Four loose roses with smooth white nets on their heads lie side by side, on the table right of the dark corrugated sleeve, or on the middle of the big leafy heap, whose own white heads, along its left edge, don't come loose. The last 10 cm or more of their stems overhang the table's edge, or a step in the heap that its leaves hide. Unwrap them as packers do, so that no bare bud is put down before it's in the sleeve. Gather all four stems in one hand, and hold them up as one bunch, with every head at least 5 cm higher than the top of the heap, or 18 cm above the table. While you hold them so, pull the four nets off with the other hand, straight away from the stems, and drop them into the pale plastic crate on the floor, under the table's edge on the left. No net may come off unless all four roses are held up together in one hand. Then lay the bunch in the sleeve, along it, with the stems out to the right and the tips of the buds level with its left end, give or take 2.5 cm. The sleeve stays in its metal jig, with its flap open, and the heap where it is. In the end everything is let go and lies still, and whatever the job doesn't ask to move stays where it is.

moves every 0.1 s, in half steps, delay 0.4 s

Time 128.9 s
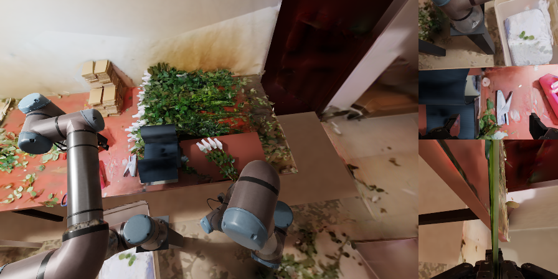C558 R551767328577529557531405506007 L369684351521598496403520491087

L353468389538442413500
L346468384547434423500
L338468380553430433500
L336472375555426444500
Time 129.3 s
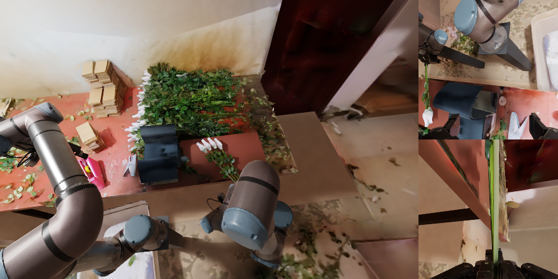C558 R551767328577529557531405506007 L355684338557582496419555478087

L340476370554426454500
L347482368551428464500
L360488370546432473500
L380492381540440479500
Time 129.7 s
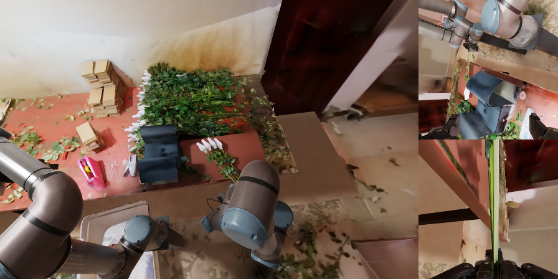C558 R551767328577529557531405506007 L339680326578559521446580473087

L404496399531450487500
L430498422524462491500
L455500448514476494500
L474500469507486498500
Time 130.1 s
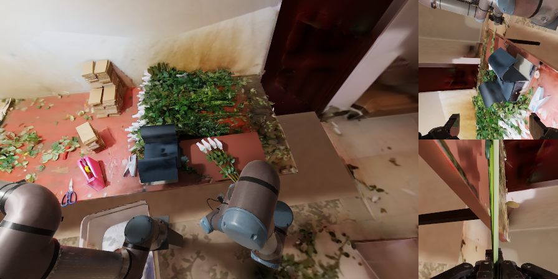C558 R551767328577529557531405506007 L321678311575536555470593480087

L485500483504492499500
L493500489
L495500494
L497500495
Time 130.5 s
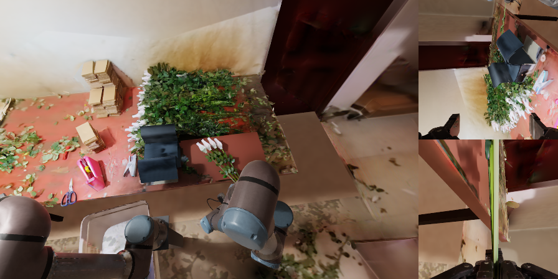C558 R551767328577529557531405506007 L309677299564523573480597487087

hold
hold
hold
hold
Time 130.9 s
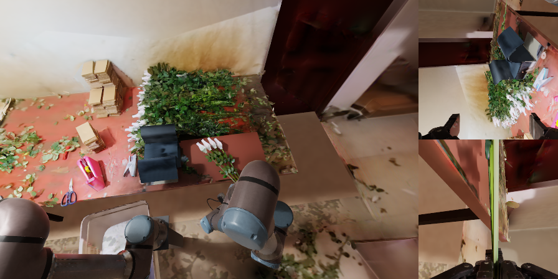C558 R551767328577529557531405506007 L308677298562522575480597488087

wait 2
R498488499502500507493
R497478501502500513493
R496466501503502518493
R494460500504502522493
R494456500505502525493
R496462499504502520493
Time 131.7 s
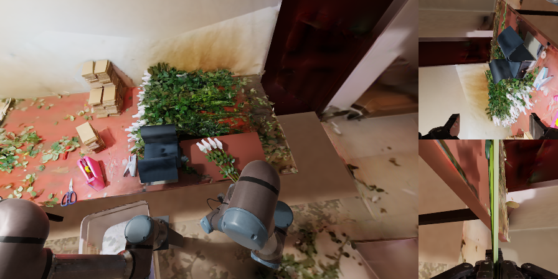C558 R551767328577529557531405506007 L308677297562522575480597488087

R494462498504500520493
R492462500502498520493
R490458499502498520493
R489456501502496521493
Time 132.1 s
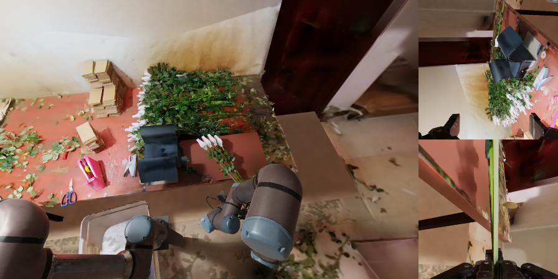C558 R550762328575535557539408505007 L308677297562522575480597488087

R487454500504496522493
R489458501502496521493
R487460500502494520493
R485460500502494520493
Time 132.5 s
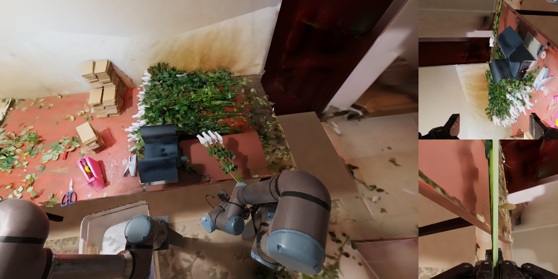C558 R549758328571540557547412503007 L308677297562522575480597488087

R483458501502492520493
R483456501502490521493
R481456500502490521493
R483458501500490519493
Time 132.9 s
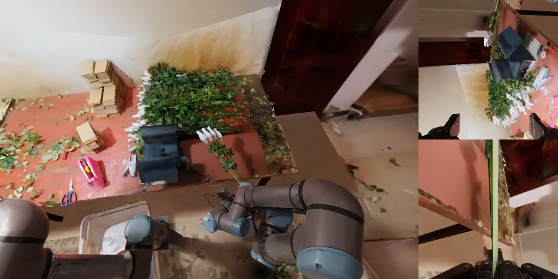C558 R547752328566546559554416503007 L308677297562522575480597488087

R481458500500490519493
R479458502501488517493
R476458503501488517493
R476456503501486517493
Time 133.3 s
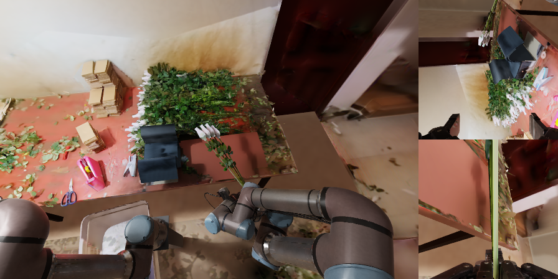C558 R545747328560551562561421505007 L308677297562522575480597488087

R474456502501486517493
R474456502501486517493
R480466502500488515493
R478468504500488513493
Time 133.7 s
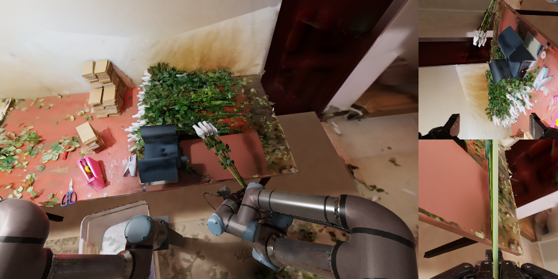C558 R543742328553555565567426508007 L308677297562522575480597488087

R478468504498488512493
R474464504498486512493
R472462504498484512493
R470460503500484513493
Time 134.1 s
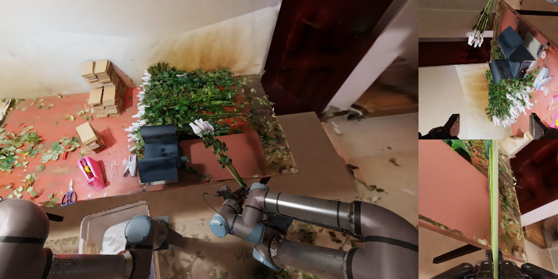C558 R540737328546558568571430511007 L308677298562522575480597488087

R470458503500484513493
R472462504500486513493
R472462504501484511493
R472462504499484510493
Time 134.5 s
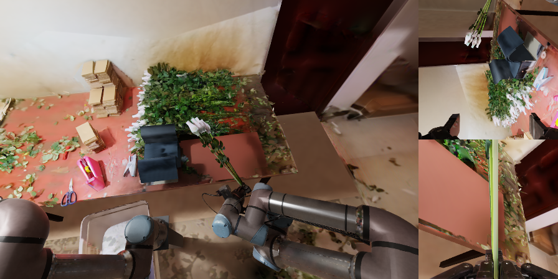C558 R538734329540560569573433515007 L308677298562522575480597488087

R470462503500484508493
R467460504500482508493
R467460504500482508493
R467460504500482508493
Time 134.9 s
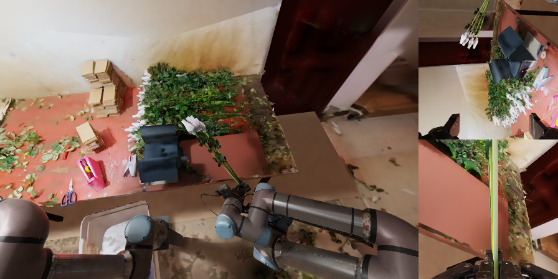C558 R534729329532562572575437521007 L308677298562522575480597488087

R467460504500482508493
R465460504500482506493
R465460504502482507493
R465462506503484505493
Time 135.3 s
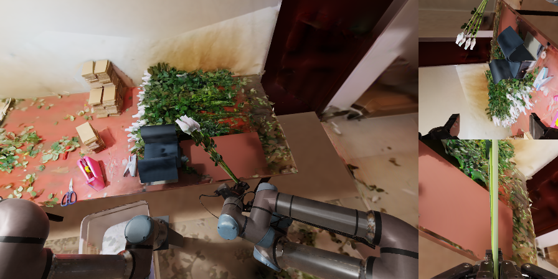C558 R531725330526563573576440525007 L308677298562522575480597488087

R465462506503482505493
R465462506501482504493
R465462506501482504493
R463462503501482504493
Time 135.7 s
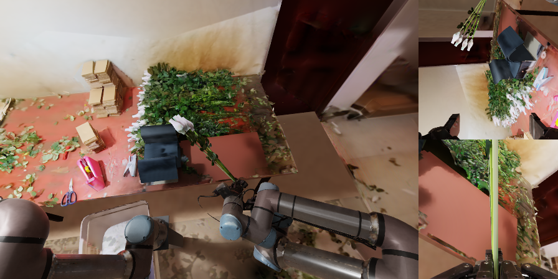C558 R526720330517564575575442532007 L308677298562522575480597488087

R469466505501486504493
R467466504501486503493
R467466504503486503493
R465466504504484501493
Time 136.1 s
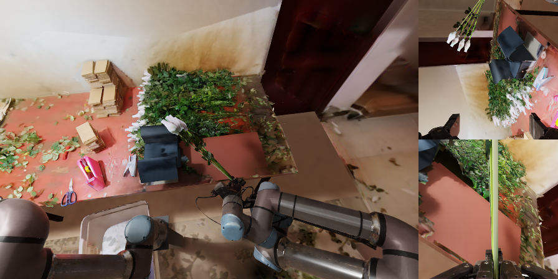C558 R522716331511564576573443537007 L308677298562522575480597488087

R463466505504484501493
R463464505504484499493
R463464505504484499493
R463464505504484499493
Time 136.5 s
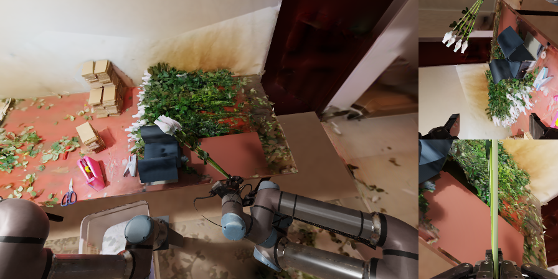C558 R518712331505563577572444541007 L308677298562522575480597488087

R463466505504484501493
R463466505504484499493
R463466505504484499493
R463466505505484497493
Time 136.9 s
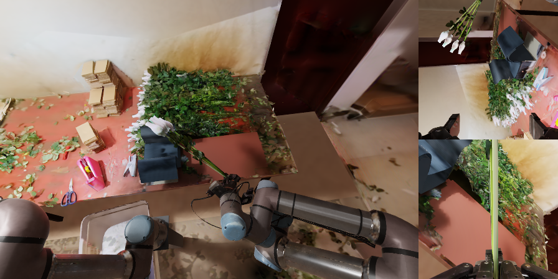C558 R514708332500562579569443545007 L308677298562522575480597488087

R461466504507484498493
R461466504507484498493
R461466504507484498493
R460466506507484498493
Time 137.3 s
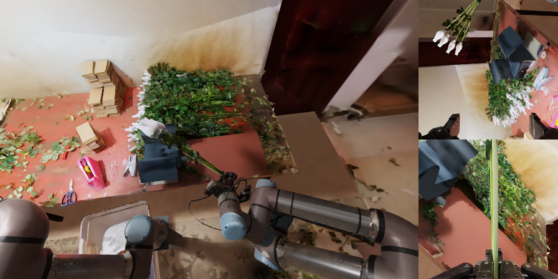C558 R510704333495560580565442548007 L308677298562522575480597488087

R461468504507486498493
R460468506509486499493
R460468506509486499493
R460466506511486497493
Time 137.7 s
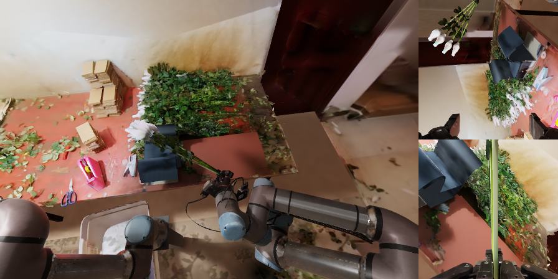C558 R505700333490558581562440551007 L308677298562522575480597488087

R460466506511486497493
R460466506511486497493
R460466506511486497493
R460468506511486497493
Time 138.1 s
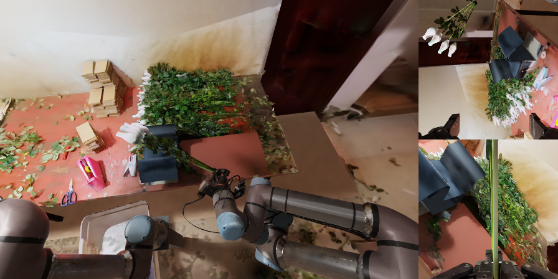C558 R501696334487556582558438552007 L308677298562522575480597488087

R467472504509488497493
R476480503507492498493
R485486502504496499493
R492492500
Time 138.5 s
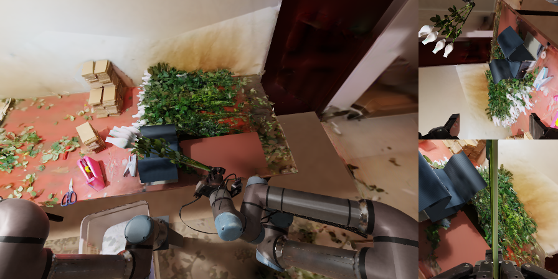C558 R496692335482552583554434553007 L308677298562522575480597488087

R496496501
hold
hold
hold
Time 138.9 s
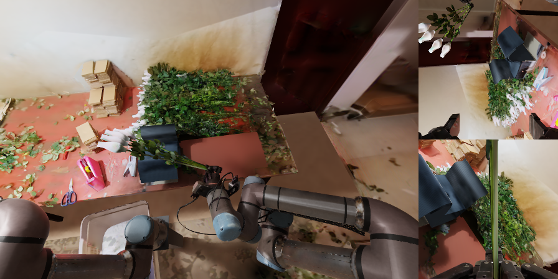C558 R492690335479550584551432553007 L308677298562522575480597488087

hold
hold
hold
hold
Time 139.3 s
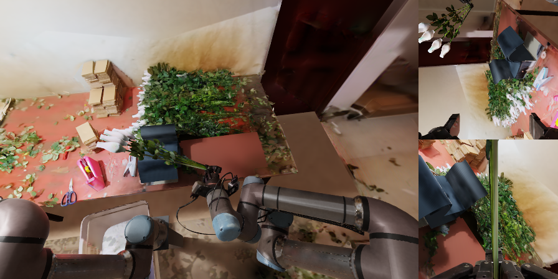C558 R492689335479550584551432553007 L308677298562522575480597488087

hold
R491498501500498500493
R468492507501492498493
R431484518499486497493
R385476533499476497493
R338468550501466496493
R294462567506456495493
R257458587512448495493
R305466573511458497493
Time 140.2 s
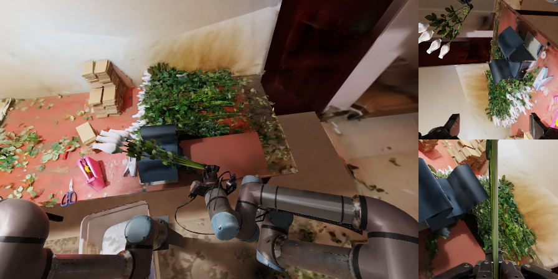C558 R490689336478549584550432553007 L308677298562522575480597488087

R288468588520454498493
R275472603526450496493
R252478623537442495493
R303484602533454496493
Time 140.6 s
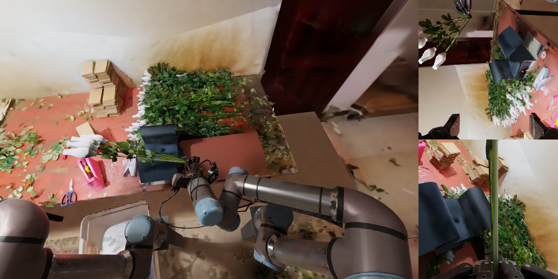C558 R466684343464549579539430560007 L308677298562522575480597488087

R301492612541452496493
R308502618547452496493
R309512627556450495493
R319522630563450494493
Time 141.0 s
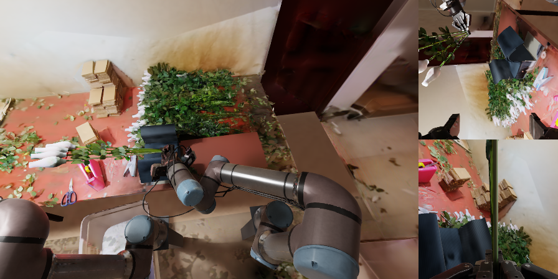C558 R439680355449542575525424560007 L308677298562522575480597488087

R342532622564456495493
R372536607562462496493
R403538587554470496493
R436532564540478498493
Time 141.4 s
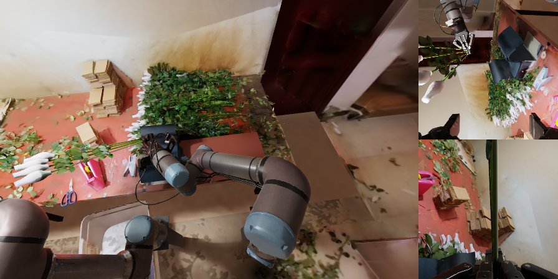C558 R415680368434529569512413548007 L308677298562522575480597488087

R462524541526486498493
R480514523515492498493
R490508512509496499493
R496504507
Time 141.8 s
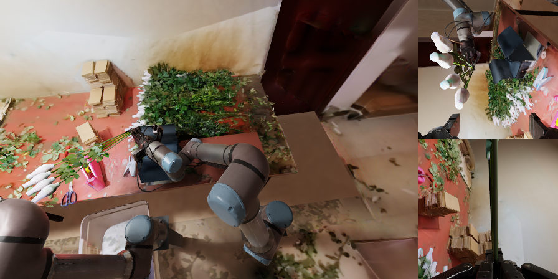C558 R398683382423514563504404526007 L308677298562522575480597488087

R497504503
hold
hold
hold
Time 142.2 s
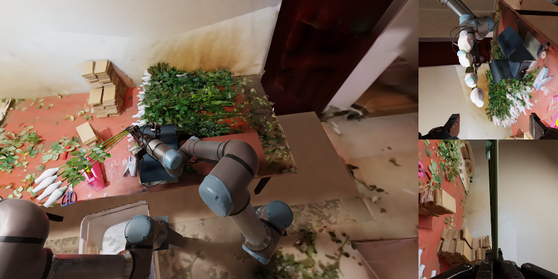C558 R395685385421509560503402518007 L308677298562522575480597488087

hold
hold
hold
hold
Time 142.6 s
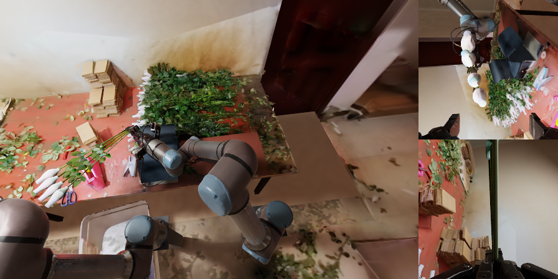C558 R394686386421509560502401517007 L308677298562522575480597488087

L508500515
L531502549
L564504596498502499500
L604508635499504497500
L634514655
L644518650501506498500
L626518619
L590514581
L556508547
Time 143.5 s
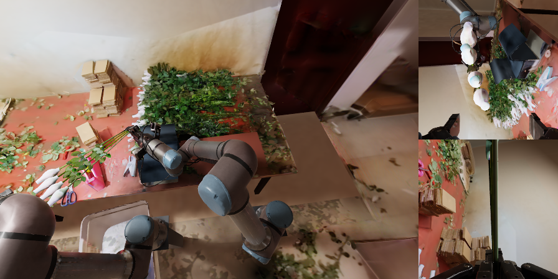C558 R394686386421509560502402517007 L314677307562522575480597488087

L530504524
L515502511
L508500507
L505500504
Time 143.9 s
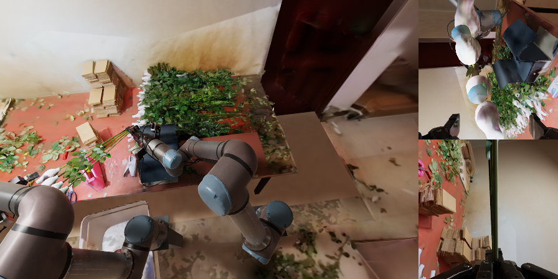C558 R394686386421509560502402517007 L329679322564522574481597488087

hold
hold
hold
hold
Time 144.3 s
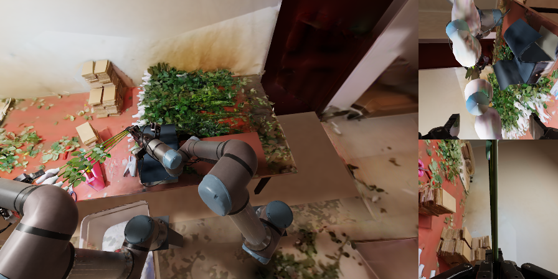C558 R394686386421509560502402517007 L332680324564522574481597488087

hold
L498504499501500498460
L496506499501500498460
L496506499501500498460
L496506499
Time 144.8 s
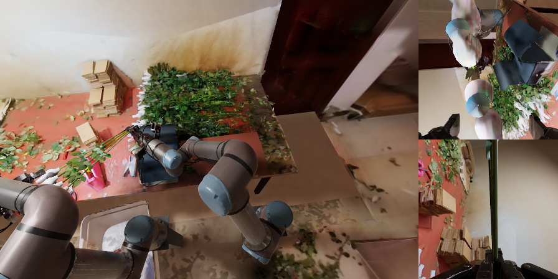C558 R394686386421509560502402517007 L332680325564522573481597488087

L499504497500500500460
L499502497500500500460
L501502496500498500460
L502502494500498500460
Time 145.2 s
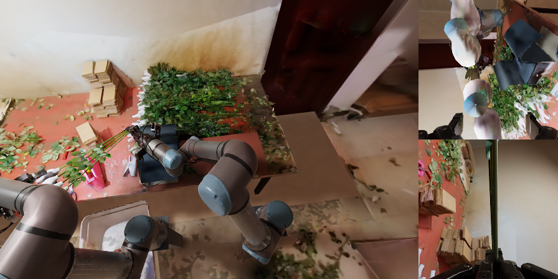C558 R394686386421509560502402517007 L332680325564521573481598489080

L504502493500496500460
L505500491500496500463
L505498491502496501467
L505498491500496500468
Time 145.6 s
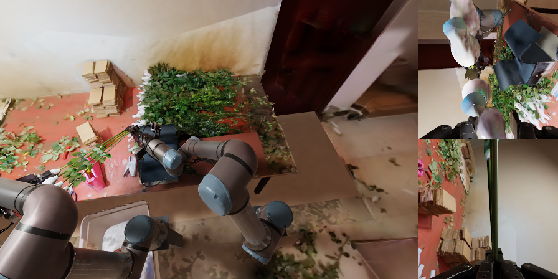C558 R394686386421509560502402517007 L332680325565521573481598489041

L505498491502496501469
L507498492500496500469
L507498492
L507500492
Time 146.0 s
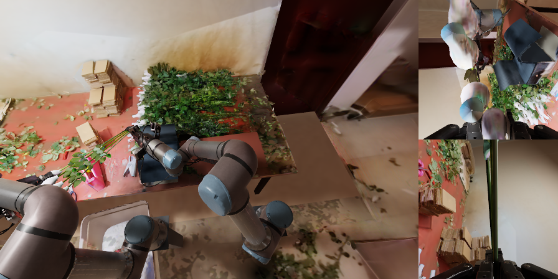C558 R394686386421509560502402517007 L333681324564521574481598489031

L505500491499496502490
L505500491
L505500491
L504498493
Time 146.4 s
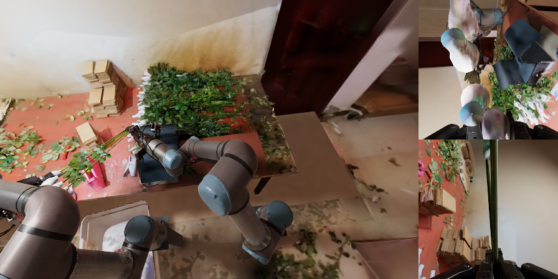C558 R394686386421509560502402517007 L333681323563521575481598489031

L504498495
L503498497
L501498496
hold
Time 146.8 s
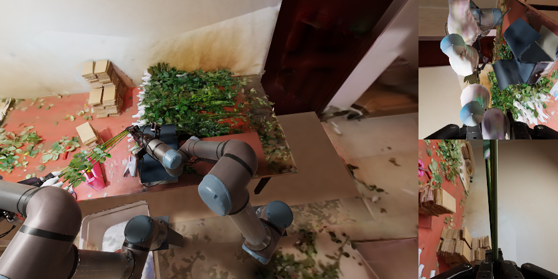C558 R394686386421509560502402517007 L334681322562521575481597488031

hold
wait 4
L498500499502500501490
L490498493506502506490
L480498483512504514490
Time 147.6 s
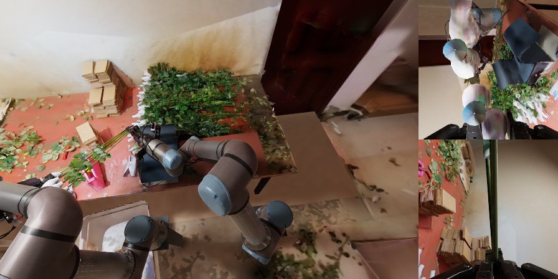C558 R394686385421509560502402517007 L334681322562521576481597488031

L465496472519506525490
L452494458527508536490
L443492447534512544490
L436492436539514550490
L432492428543516556490
L430494422545516558490
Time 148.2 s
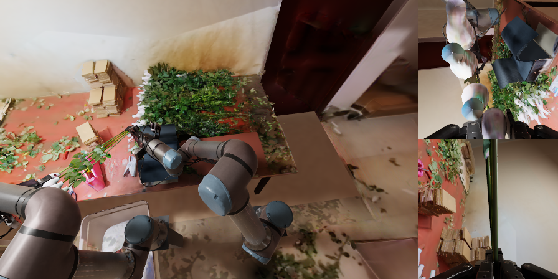C558 R394686386421509560502402517007 L332680320561521576476597493031

L432494418547516559490
L436496417545516556490
L442496419542516553490
L450498426538514547490
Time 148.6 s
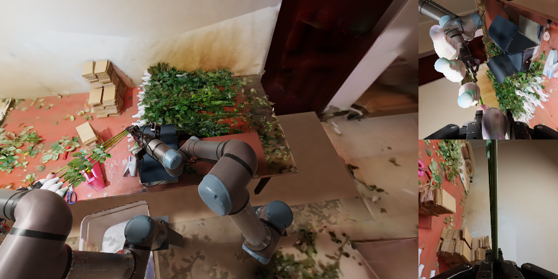C558 R394686386421509560502402517007 L325679313561521576457590509031

L459498437532512539490
L471500453525510529490
L480500471515506517490
L488502484509504511490
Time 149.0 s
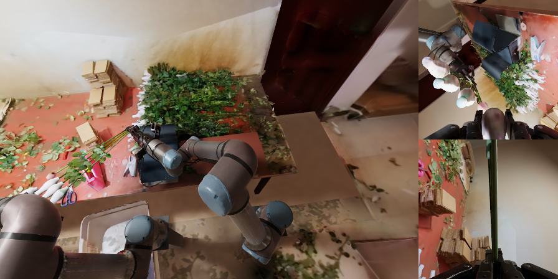C558 R394686386421509560502402517007 L318679304561521576441576526031

L494502492505502506490
L497502497
hold
hold
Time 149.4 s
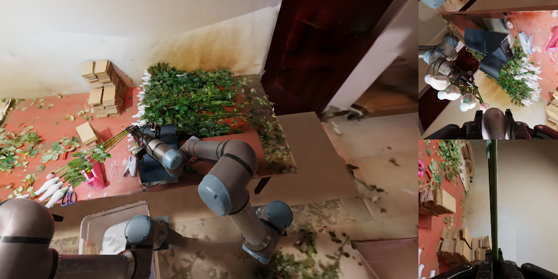C558 R394686386421509560502402517007 L313678297561521576431562538031

hold
hold
hold
L500500500500500500535
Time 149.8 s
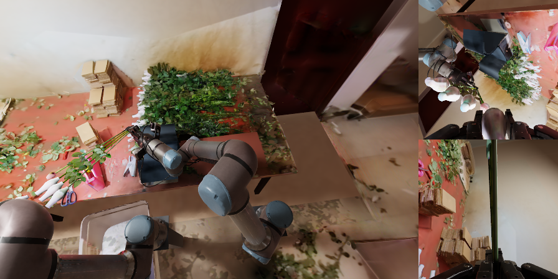C558 R394686386421509560502402517007 L313678296561521576430560540031

L499498497500500500535
L499498497500500500535
L499498497500500500535
L501500498500500500534
L500500500500500500519
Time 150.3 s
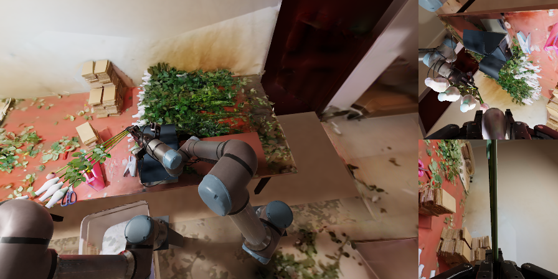C558 R394686386421509560502402517007 L313678296561521576430559540031

hold
hold
hold
hold
